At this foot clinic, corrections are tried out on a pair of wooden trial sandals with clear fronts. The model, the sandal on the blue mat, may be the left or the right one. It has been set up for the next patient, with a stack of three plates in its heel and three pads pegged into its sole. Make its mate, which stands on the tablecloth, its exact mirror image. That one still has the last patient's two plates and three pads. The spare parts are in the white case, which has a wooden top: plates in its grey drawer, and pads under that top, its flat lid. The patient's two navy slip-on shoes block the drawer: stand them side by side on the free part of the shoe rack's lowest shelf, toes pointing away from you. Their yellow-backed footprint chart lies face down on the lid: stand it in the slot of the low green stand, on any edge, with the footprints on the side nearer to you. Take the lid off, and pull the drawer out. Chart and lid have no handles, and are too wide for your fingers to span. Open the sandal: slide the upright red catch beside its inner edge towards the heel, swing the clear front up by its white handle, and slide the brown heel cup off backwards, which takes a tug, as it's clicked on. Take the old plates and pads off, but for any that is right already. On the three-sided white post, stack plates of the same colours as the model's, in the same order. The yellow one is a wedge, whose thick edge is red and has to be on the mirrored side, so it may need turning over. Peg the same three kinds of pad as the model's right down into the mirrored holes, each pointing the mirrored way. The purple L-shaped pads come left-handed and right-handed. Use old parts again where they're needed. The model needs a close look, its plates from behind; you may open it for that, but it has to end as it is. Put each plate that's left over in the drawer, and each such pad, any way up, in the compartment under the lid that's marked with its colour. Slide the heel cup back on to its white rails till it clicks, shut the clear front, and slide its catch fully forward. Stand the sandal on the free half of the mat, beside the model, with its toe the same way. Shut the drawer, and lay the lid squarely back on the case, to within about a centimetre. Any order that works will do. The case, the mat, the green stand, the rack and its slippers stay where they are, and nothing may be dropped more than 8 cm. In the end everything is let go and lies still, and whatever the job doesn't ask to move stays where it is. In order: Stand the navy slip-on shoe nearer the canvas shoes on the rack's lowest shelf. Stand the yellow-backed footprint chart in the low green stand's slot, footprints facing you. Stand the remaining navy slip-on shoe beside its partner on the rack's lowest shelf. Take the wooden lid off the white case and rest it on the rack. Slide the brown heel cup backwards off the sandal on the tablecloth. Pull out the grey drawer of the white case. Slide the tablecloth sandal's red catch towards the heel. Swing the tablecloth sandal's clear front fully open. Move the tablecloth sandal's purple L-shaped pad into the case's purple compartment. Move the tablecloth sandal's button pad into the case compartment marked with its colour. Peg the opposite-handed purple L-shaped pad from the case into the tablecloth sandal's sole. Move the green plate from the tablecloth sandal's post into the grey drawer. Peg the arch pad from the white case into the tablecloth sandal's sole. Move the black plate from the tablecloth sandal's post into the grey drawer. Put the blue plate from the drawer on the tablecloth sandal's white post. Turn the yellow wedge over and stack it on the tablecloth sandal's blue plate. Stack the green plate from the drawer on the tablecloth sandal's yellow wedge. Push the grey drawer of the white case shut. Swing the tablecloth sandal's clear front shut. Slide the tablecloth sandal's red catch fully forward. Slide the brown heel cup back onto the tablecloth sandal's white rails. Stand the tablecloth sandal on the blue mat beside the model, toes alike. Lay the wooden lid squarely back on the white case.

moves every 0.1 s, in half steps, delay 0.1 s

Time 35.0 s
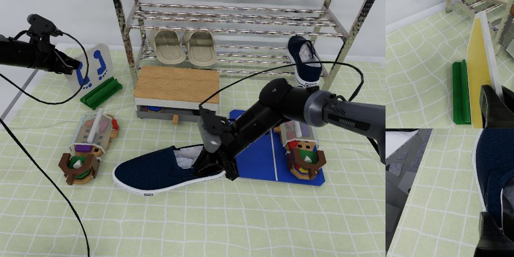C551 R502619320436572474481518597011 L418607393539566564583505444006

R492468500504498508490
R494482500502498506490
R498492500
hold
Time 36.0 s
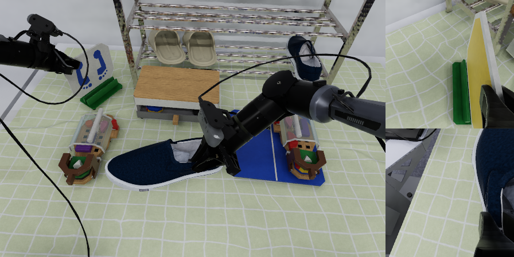C551 R501614320434570474479515597011 L418607393539566564583505445006

L504514498
L504514498
L502510500
L500508500
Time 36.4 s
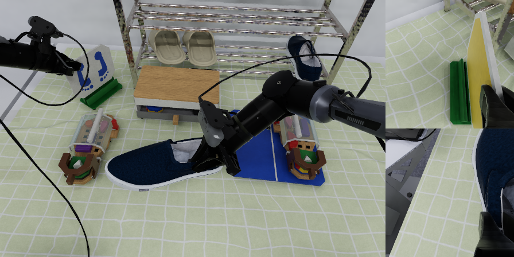C551 R501614320434570474479515597011 L419608392540566564583503445006

L500506502
L500506502
L500506502
L500504500
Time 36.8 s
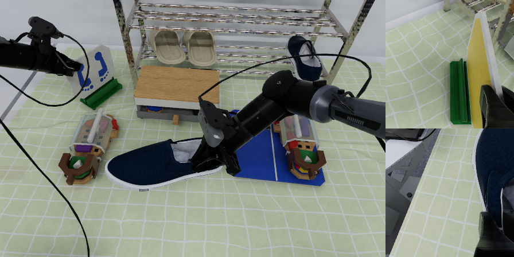C551 R501614320434570474479515597011 L419608392540566564583503444006

hold
hold
hold
hold
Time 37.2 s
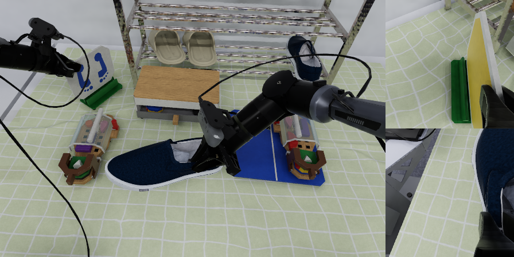C551 R501614320434570474479515597011 L419608392539566564583504445006

L500506500
L500516502
L498522502
L498528502
L500534502
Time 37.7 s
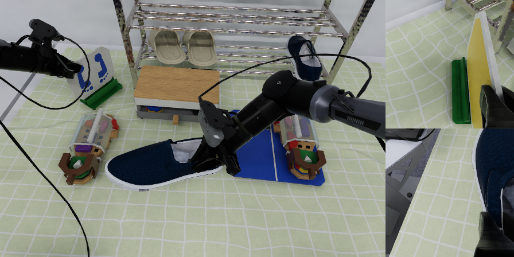C551 R501614320434570474479515597011 L418609392539565565583505445006

L500542502
L500534500
L500524500
L500516500
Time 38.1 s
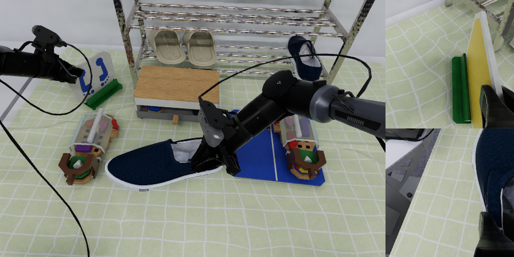C551 R501614320434570474479515597011 L418613392539565565583505445006

L500512500
L500512500
L500512500
L500508500
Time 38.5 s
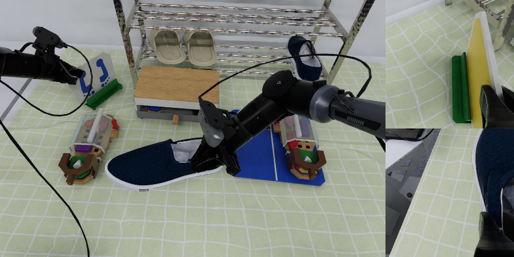C551 R501614320434570474479515597011 L418614392539565565583505445006

hold
hold
hold
hold
R509472510500506500490 L502500500500500498525
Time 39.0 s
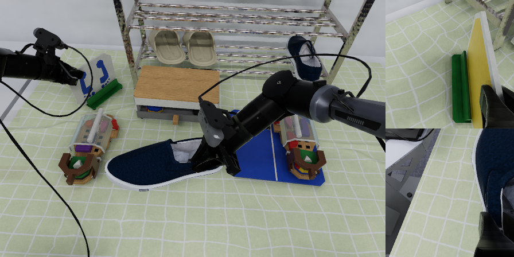C551 R501614320434570474479515597011 L418615392539566565583505445006

R517444519500512500490 L502500500500500498525
R538418542500528498490 L500500500498500500518
R554408559500542498490
R569432578500554496490
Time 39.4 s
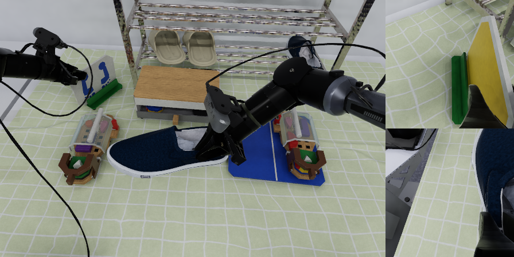C551 R504605324431570480487514598011 L419614392540565565583504445029

R573460590498560496490
R578486598498564496490
R582498605500568496490
R588504607502570496490 L489484481
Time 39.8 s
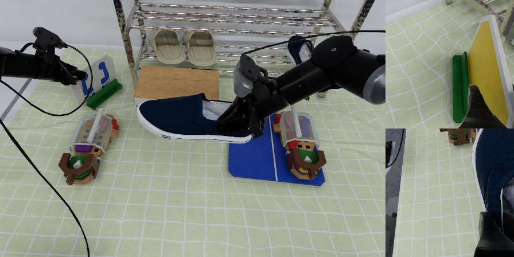C551 R516597336429570501517516597011 L418614392539565565583505445030

R592510603502570496490 L478466461
R596518597500570496490 L475428457508502502500
R598520595500570494490 L476396463516500505500
R598524593498570494490 L499370476525504515500
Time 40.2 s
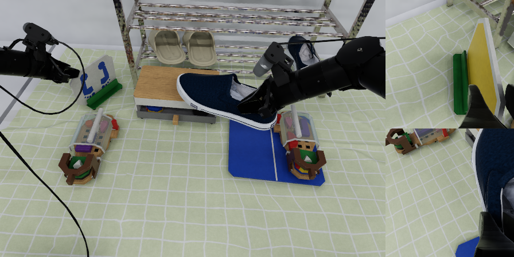C551 R530598350434571525551517585011 L415608389538564566583507445030

R598524593500570492490 L521358483531508524500
R596528593500570492490 L569398484526520541540
R594534595500570492490 L611440484519530555540
R584536601502570494490 L635482482514536563540
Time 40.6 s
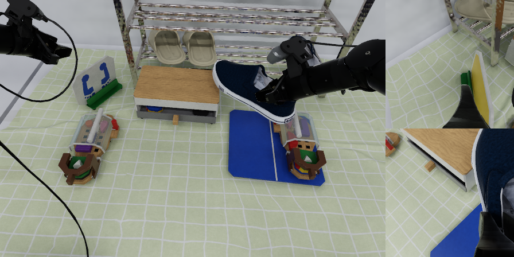C551 R543601362449573544577517561011 L420588386534559573577527443054

R578532610508570496490 L635508478512538567536
R566514628516562497490 L629518473516538565523
R552498643522556501490 L625516471520538563508
R535490650522538501490 L624508469524542561500
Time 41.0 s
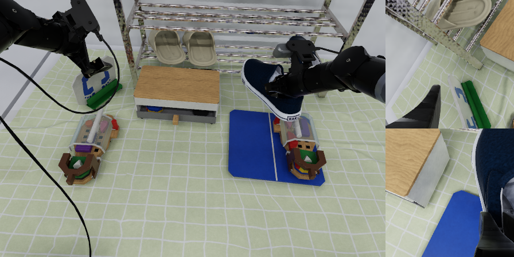C551 R554609377467575557594518530011 L444589382528566570546555430098

R523488653522526499490 L624504467527544559500
R518490643518514495490 L628504461531546552500
R516494633516508495490 L630506456533548550500
R513494613512504493490 L626534457525548545500
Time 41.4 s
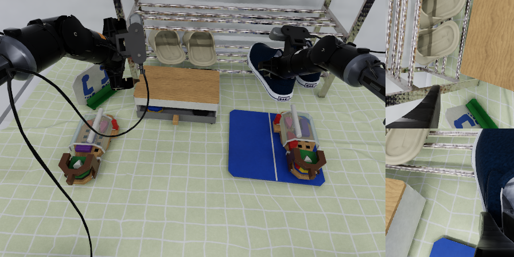C551 R556611399474572565597519518011 L465591376526565571505573432098

R512492599512502493490 L618558457519548543500
R519490583512504493490 L576600470500532532500
R522486575512506493490 L537638484483518525500
R526488561512508495490 L513630513481506517500
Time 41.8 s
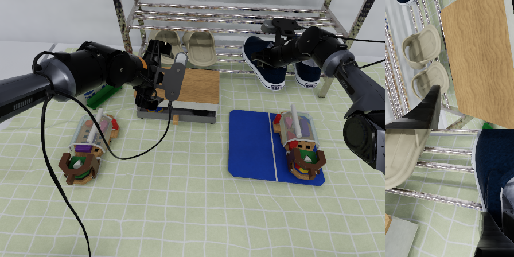C551 R555613413473572564596518520011 L482602370529567569473574439098

R529496546510508495490 L504606538485502511500
R526504533510508495490 L503566558494502506500
R525512525510508495490 L502538570
R523512521510508495490 L501516548
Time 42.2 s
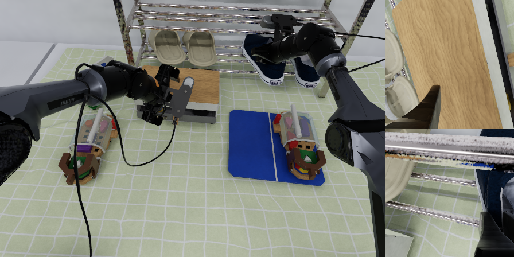C551 R555613418473571565596518520011 L484619375525575561466566433098

R523510521508508494490 L499506524
R523510519506508494490 L498500506
R521510517506508496490 L498498504
R521510517506508496490 L498498504
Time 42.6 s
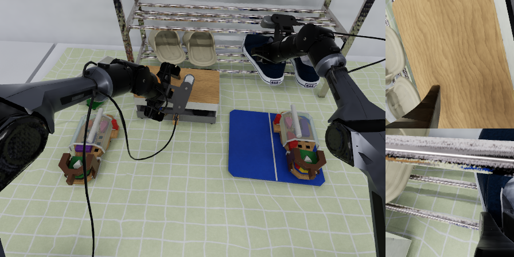C551 R555613418474570566596517520011 L484621379525575562466566433098

R521510517506508496490 L498498502
R519510513506506496490
R515508509504504498490
R510508505
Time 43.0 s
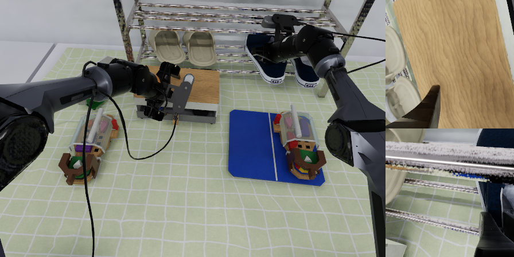C551 R557614420476569569597516518011 L484621380525575562467567433098

R506508502
R506508500
R506508500
R504508500
R504508500
R504506500
R504506500
R502506500
R502506500
R502506498
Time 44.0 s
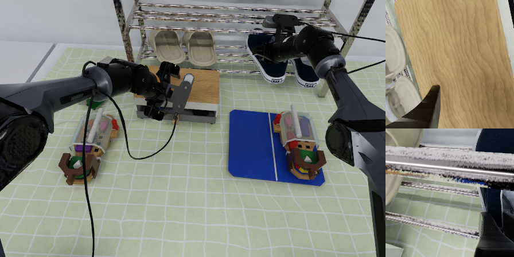C551 R558614420477568569597515518011 L484621380526574562467567434098

R500506498
R500506498
R500504498
R500504498
R500504498
R500504498
R500504498
R500504498
R500504498498500500519 L500518500
R500504498498500500519 L500536500
R500504498498500500514 L498542496
R496508496 L498542494
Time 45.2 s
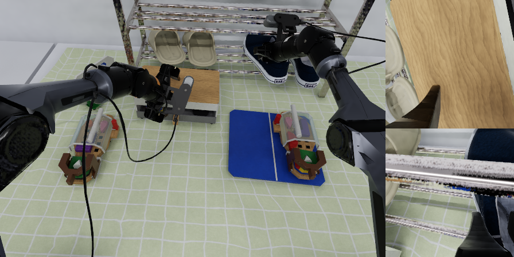C551 R559613421477567570597515517028 L484624380526574562467567434098

R490508495 L496534492
R490506495 L495528490
R490506495 L496522492
R490506497 L495520490
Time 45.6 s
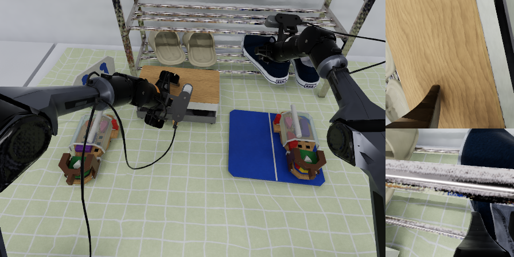C551 R559613421477568570597515517029 L483627379526572564467569435098

R497480484 L495520490494498500500
R502458470 L495520490494498502500
R503438452 L495520490494498502500
R503418442 L495520490492498502500
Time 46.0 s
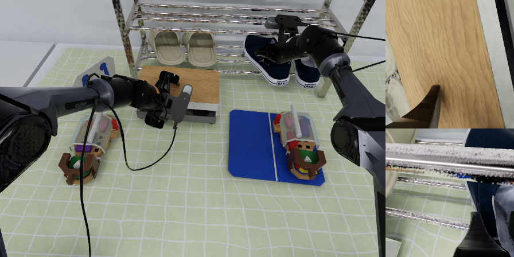C551 R559613417478571567597515517029 L483627379527572564468570436098

R496412432510500501500 L495518490494500502500
R492412426514502501500 L495518490494500502500
R493414408514502499500 L495516490494500502500
R498412396514502499500 L495516490494500502500
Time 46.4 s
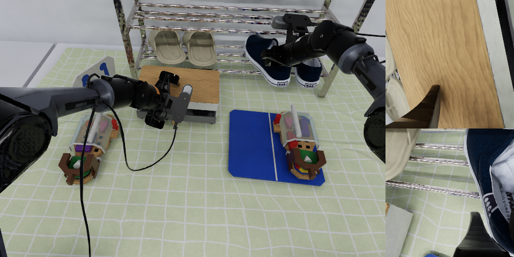C551 R560607403478574563598515516029 L483627379526571565468570436098

R509408383514502497500 L496514492
R521402379514504495500 L498512494
R531408376514506493500 L498512494
R535420372514508491500 L498510494
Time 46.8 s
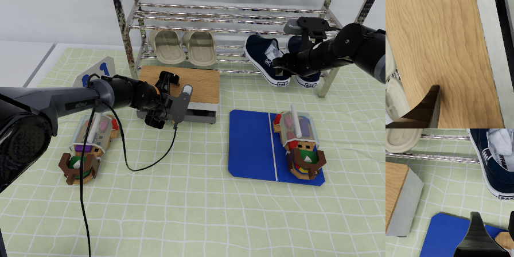C551 R562599381480576562598514515029 L483627379526571565468570436099

R537438370512508491500 L498510494
R540450367510510491500 L498510494
R540464365510510491500 L498510494
R540478363508510494500 L498508494
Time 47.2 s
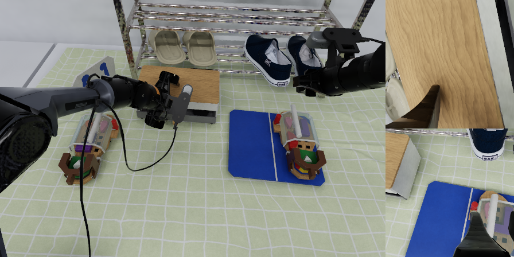C551 R567593357487577562599508511029 L483627379526571565468570436099

R538496364508510494500 L498508496
R538508364506510494500 L498506496
R535518376506508492500 L498506496
R533522386508508492500 L498506496
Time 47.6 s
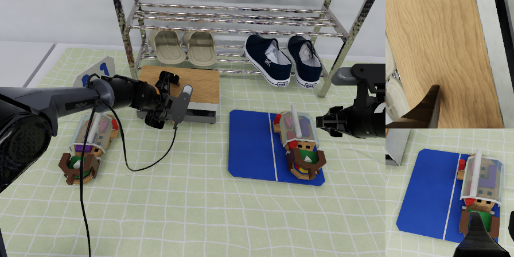C551 R573596332493579561600504507029 L483627379526571565468570436099

R522508431510506495500 L498506496
R512492473510504497500 L498504498
R504480500512502499500
R502476506512502501500
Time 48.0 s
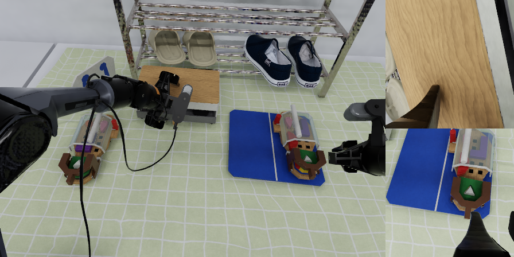C551 R577601320497580560600501504029 L483627379526572565468570436099

R500476508512500501500 L500504498
R500476508512500501500 L500504498
R500480508510500501500
R498484508508500500500
